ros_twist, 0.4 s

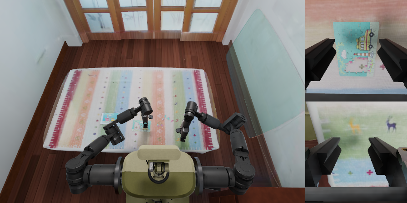R 330 -182 88, 0 0 -100, 100 -6 0, 41. L 444 93 77, 1 0 -100, -100 3 -1, 61. Camera -114 6 1331, 52 3 -86, 2 -100 -2

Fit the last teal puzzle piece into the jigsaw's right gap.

finished: true
